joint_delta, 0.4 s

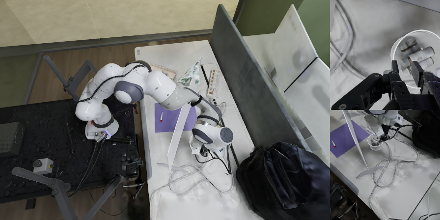R joints -17 39 -14 -93 19 117 -24, 570 -271 135, -12 22 -97, 28 94 18, 27. Camera 290 -609 1185, 9 52 -85, 98 -17 0

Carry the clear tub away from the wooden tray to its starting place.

R499504501503501501499499
